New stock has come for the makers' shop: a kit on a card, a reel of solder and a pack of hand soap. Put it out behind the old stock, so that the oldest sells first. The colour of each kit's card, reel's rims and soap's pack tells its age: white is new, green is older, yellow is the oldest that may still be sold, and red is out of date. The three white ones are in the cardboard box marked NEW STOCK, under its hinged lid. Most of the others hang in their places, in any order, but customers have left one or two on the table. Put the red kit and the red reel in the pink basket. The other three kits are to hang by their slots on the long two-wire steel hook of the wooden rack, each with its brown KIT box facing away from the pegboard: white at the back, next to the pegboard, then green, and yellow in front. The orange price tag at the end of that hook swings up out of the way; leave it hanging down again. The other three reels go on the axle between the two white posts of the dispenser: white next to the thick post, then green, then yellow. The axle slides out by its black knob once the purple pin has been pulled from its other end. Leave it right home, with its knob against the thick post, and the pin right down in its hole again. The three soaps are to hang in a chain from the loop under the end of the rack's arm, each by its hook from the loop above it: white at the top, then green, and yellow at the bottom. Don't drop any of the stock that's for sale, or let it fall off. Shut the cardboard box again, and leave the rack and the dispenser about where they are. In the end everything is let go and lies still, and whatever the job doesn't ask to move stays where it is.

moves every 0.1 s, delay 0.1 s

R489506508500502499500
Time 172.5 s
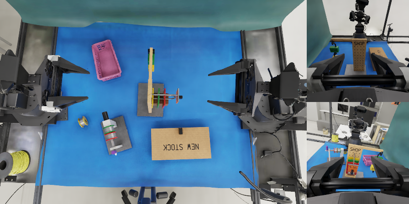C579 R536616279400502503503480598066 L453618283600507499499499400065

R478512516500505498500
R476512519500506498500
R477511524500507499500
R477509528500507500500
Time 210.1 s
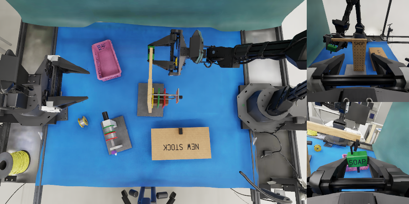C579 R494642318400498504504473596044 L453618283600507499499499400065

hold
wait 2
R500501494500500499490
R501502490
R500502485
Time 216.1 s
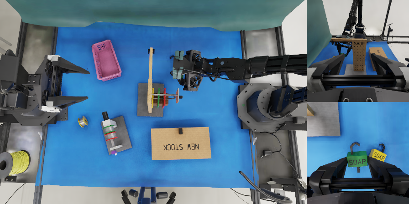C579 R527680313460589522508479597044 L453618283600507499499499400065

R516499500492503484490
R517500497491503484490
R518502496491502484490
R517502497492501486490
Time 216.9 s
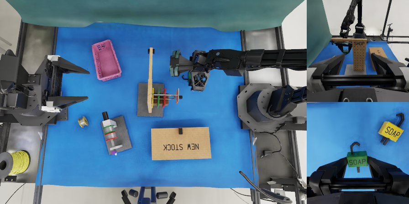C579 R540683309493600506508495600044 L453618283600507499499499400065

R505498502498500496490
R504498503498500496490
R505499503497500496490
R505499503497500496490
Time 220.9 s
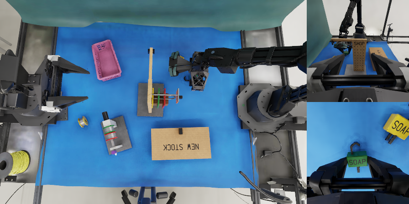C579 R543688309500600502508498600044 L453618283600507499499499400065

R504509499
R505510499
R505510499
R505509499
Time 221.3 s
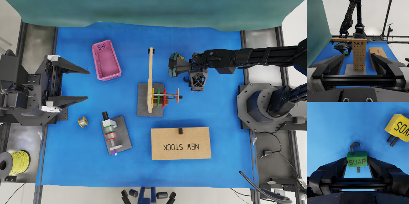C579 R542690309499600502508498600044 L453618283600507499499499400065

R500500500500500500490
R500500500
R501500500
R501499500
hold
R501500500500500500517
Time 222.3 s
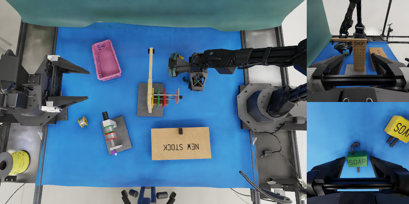C579 R542690309499600502508498600060 L453618283600507499499499400065

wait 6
R500487499
R500474498500500501500
R494468494502499509500
R487469490503499515500
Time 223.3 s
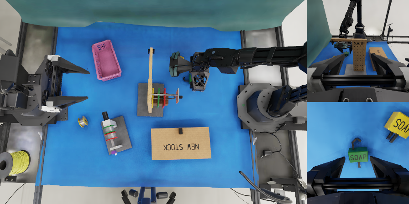C579 R542685309497600502509498600060 L453618283600507499499499400065

R486476486504499518500
R486481482504499519500
R486485480504500520500
R486487479503501520500
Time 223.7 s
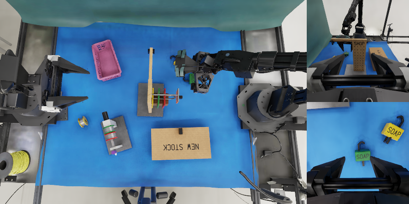C579 R538678304475597507509495599060 L453618283600507499499499400065

R485488477503501520500
R485488476503501520500
R484488475502501520500
R484488473501501520500
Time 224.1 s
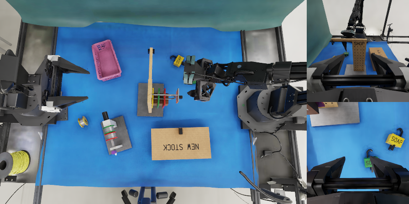C579 R533674297453588511513495599060 L453618283600507499499499400065

R486489473500499520500
R486488473501497521500
R489487475500497522500
R492486474500496522500
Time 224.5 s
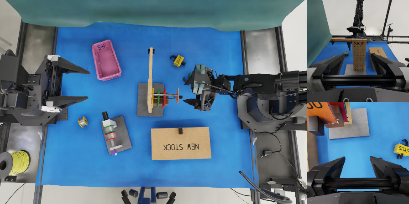C579 R528670288433573511513497599060 L453618283600507499499499400065

R495483477500495522500
R498481480501494522500
R499478484501494522500
R500476486501495522500
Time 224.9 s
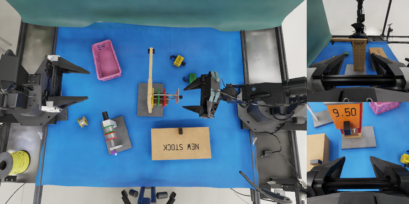C579 R527663282416553507509500600060 L453618283600507499499499400065

R498473489501495522500
R497471491501495521500
R494468494501496521500
R493466495501497521500
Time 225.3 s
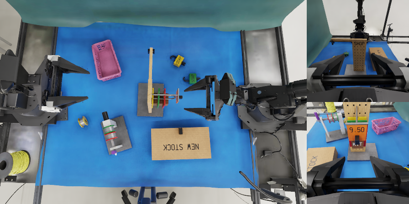C579 R526653279404529503503500600060 L453618283600507499499499400065

R495478497500499514500
R498491499500499506500
hold
R500503499
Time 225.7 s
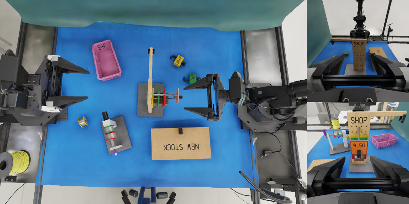C579 R525647279402517502502499600060 L453618283600507499499499400065

R500503499
R500503499
R500503499
R500503499
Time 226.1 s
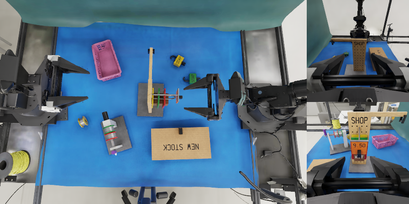C579 R525647279401517502502499600060 L453618283600507499499499400065

R500502499
R500503499
R500502499
R500502499
R500502499
R500502499
R500502499
R500502499
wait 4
R493499500499500501490
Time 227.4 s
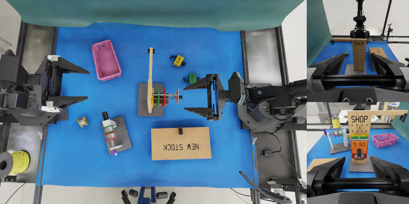C579 R525648279402518502502500600060 L453618283600507499499499400065

R487499501499501502490
R487497501499501502494
R486494501500500503500
R486495500500500503500
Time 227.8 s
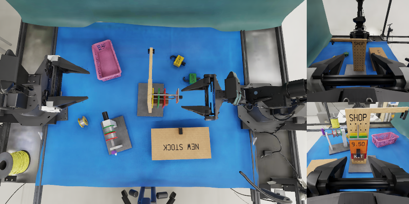C579 R522649279402518503503501600051 L453618283600507499499499400065

R486495500500500503500
R487495500500500503500
R487494501500500503500
R488495501500500503500
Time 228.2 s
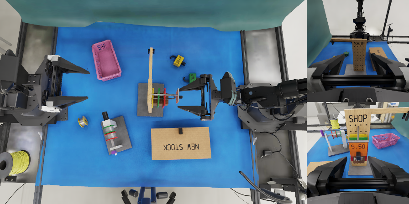C579 R519650279401517503503501600051 L453618283600507499499499400065

R489494501500500503500
R492494501
R494493501
R496494501
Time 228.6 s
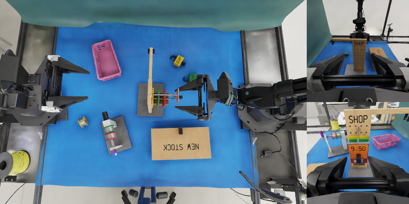C579 R518650279401516503503501600051 L453618283600507499499499400065

R497496501
R498496501
R497495501
R497495501
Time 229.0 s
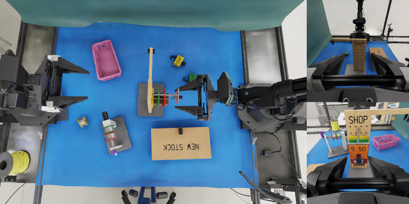C579 R517650279401515503503501600051 L453618283600507499499499400065

R497495501
R498496501
R497495501
R498496501
R497495501
R497495501
R498496501
R497495501
R498496501
R498496501
R498496501
R498496501
R498496501
R498496501
R498496501
R498496501
R498496501
R498496501
R498496501
R498496501
R498496501
R498496501
R496493501
R494491502
R495492502
R496491502
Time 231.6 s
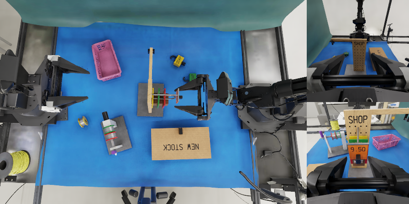C579 R517650280401516503503501600051 L453618283600507499499499400065

R498495501
R500497499
R500497499
hold
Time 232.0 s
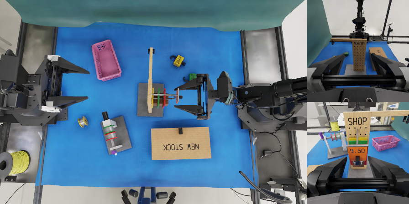C579 R517648280401514503503502600051 L453618283600507499499499400065

hold
hold
hold
R501501500500500500487
R501501500500500500487
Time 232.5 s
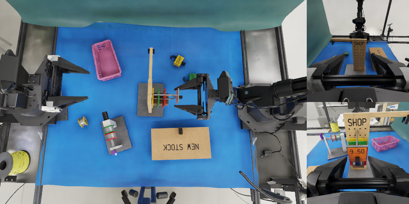C579 R517648280401514503504502600046 L453618283600507499499499400065

R500501500500500500492
hold
hold
hold
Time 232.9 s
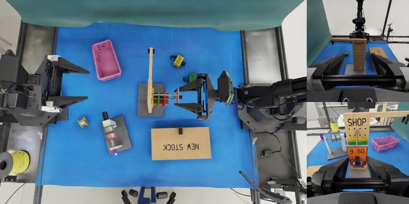C579 R517648280401513503504502600040 L453618283600507499499499400065

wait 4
R507498499
R513496499
R517492499
R517488499
R515483499
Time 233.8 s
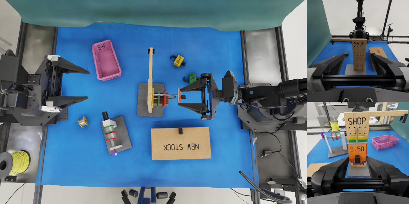C579 R522647280401515503504502600040 L453618283600507499499499400065

R512480499
R506476499
R502473499
R496472500
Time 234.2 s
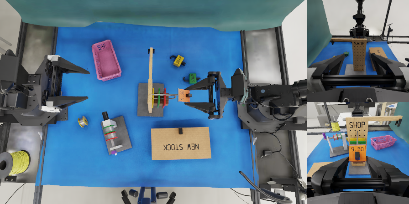C579 R525642280401516504504501600040 L453618283600507499499499400065

R492472501
R491476501500500504500
R493481501500500504500
R495486500500500503500
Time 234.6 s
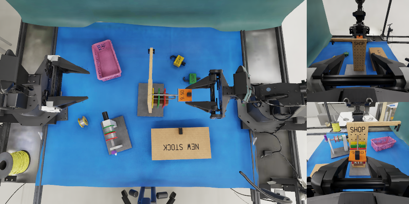C579 R525639280402517503503501600040 L453618283600507499499499400065

R496487500500500503500
R496488500500500503500
R496488500500500504500
R496487500500500504500
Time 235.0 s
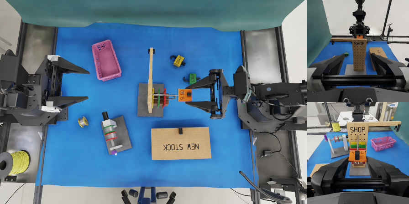C579 R525639280402518503503501600040 L453618283600507499499499400065

R496488500500500504500
R496488500500500504500
R496488500500500504500
R496488500500500504500
R496488500500500503500
R496488500500500503500
R496488500500500504500
R496489500500500504500
R495488500500500504500
R496489500500500503500
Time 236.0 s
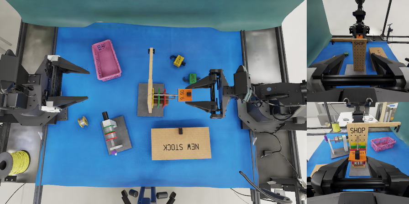C579 R525639280402517503503501600040 L453618283600507499499499400065

R496490500
R496490500
R496490500
R496490500
R496490500
R496490500
R496490500
R496490501500500503500
R496490500500500503500
R496490500500500503500
R496490500500500503500
R496490500500500503500
R496490500500500503511
R496490500500500503511
R497491500500500503507
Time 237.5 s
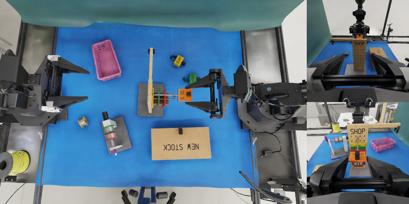C579 R524638280401517503503501600050 L453618283600507499499499400065

R497492500
R497493500
R498494500
R498494500
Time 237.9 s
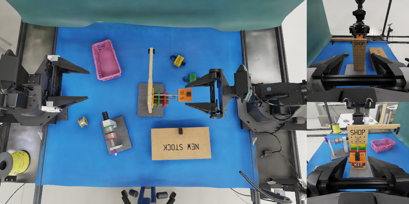C579 R524637280401516503503501600050 L453618283600507499499499400065

R498494500
R498494500
R498494500
R498494500
R498494500
R498495500
R498495500
R498496500
R498495500
R498495500
R498495500
R498495500
R498495500
R498495500
R498496500
R498496500
R498496500
R498496500
R498496500
R498496500
R498496500
R498496500
R499497500
R499498500
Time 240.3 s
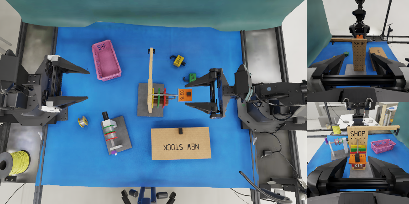C579 R524637280401515503503501600050 L453618283600507499499499400065

R499498500
R511497500
R522497500500501500500
R525515500501502497500
R522533499502502493500
R515535498502502493500
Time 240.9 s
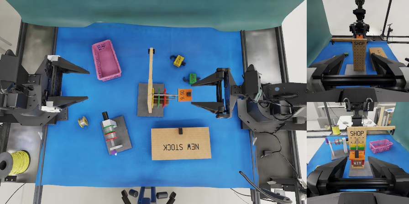C579 R530638280401515505505499600050 L453618283600507499499499400065

R500528499500500497500
R487524499499498501500
R481523499498496503500
R479521498497494504500
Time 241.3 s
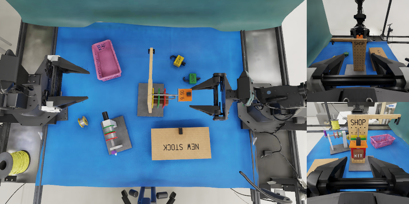C579 R527647279401516503503500600050 L453618283600507499499499400065

R480519500499497506500
R482517502501501507500
R490511503501503505500
R493510499500501505500
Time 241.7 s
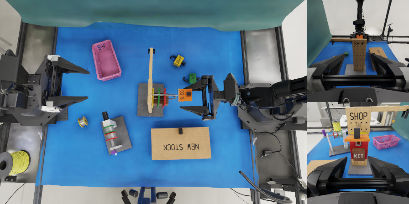C579 R521653279400510502502501600050 L453618283600507499499499400065

R495511496498500505500
R495511496498500505500
R497508496498500504500
R498507499499500503500
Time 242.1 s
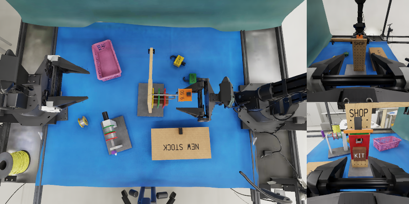C579 R519656278400504502502502600050 L453618283600507499499499400065

R499507501500500504500
R499507502500500504500
R499507502501500504500
R500507504501501504500
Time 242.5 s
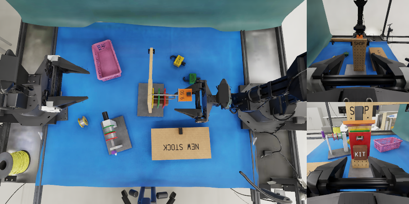C579 R518658278400499502502502600050 L453618283600507499499499400065

R500505503
R502502502
R502501502
R503501502
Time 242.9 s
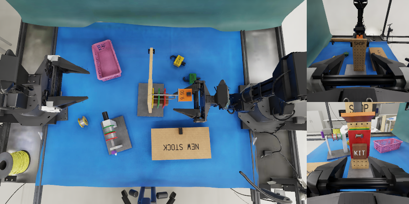C579 R517660279400497502502502600050 L453618283600507499499499400065

R502500502
R502500501
R502500501
R503500501
R503500501
R503501501
R503501500
R503500500
R503500501
R502500501
R502500501
R503501501
R503501501
R503501500
R503500500
R502500501
R502500500
R503501500
R503501501
R503501500
R502500501
R503500500
R495501502
R489500503
R488502504501501499500
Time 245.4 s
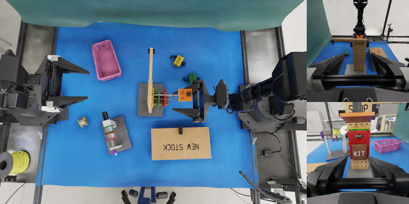C579 R515659279400496502502502600050 L453618283600507499499499400065

R490502504
R492501503
R493500502
R493500502
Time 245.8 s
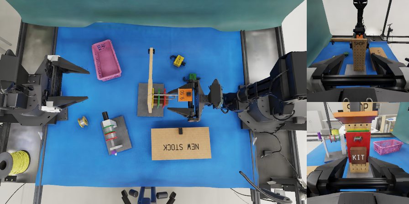C579 R511660280400496503503502600050 L453618283600507499499499400065

R493500502
R494500503
R497500502
R500500502
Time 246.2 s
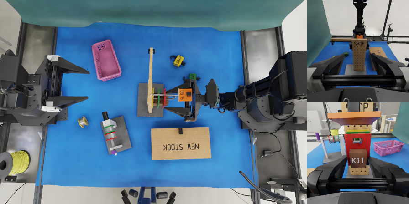C579 R509659280400497503503502600050 L453618283600507499499499400065

R502500501
R501500500
hold
hold
hold
R502500499
R502500500
hold
hold
hold
R502499499
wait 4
R501500500500500500492
R501500499500500500492
R501499499500500501484
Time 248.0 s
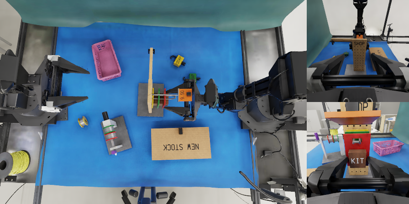C579 R509660280400497504504501600044 L453618283600507499499499400065

R501500499500500500484
R501500500500500500484
R501501501500500499484
R501501501500500500492
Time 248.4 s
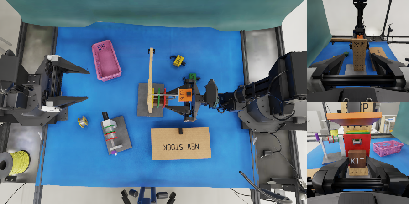C579 R509659280400496503503501600038 L453618283600507499499499400065

R501500500500500500492
R501501500500500500492
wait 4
R505500501500499497490
R509501501501499494490
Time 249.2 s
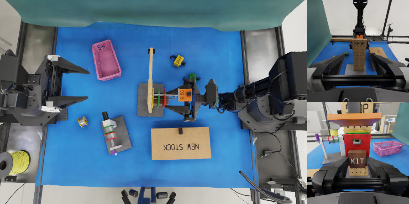C579 R509659280400497503503501600038 L453618283600507499499499400065

R511499503501500496490
R513499502
R513499502
R513499502
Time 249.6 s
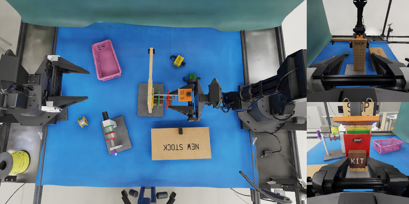C579 R513659280400500502502500600038 L453618283600507499499499400065

R511498502
R509496502
R508496502
R508496502
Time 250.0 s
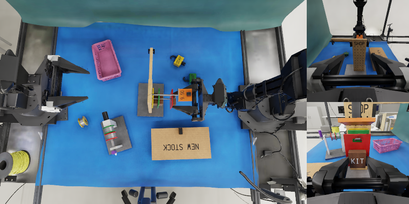C579 R516658279400500502502500600038 L453618283600507499499499400065

R508496502
R508496502
R510498502
R511499502
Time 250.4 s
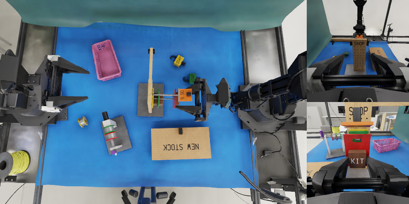C579 R519657279400501502502500600038 L453618283600507499499499400065

R510498502
R510498503
R510499503
R509499502
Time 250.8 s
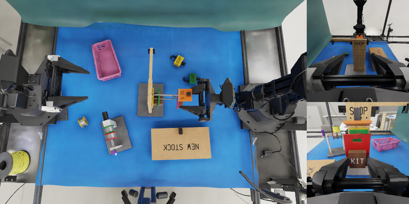C579 R522657279400501502502500600038 L453618283600507499499499400065

R509500502
R506500502
R503500502
R501499501
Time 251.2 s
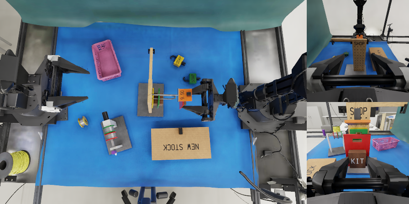C579 R524657279400500502502500600038 L453618283600507499499499400065

R500500500
hold
hold
hold
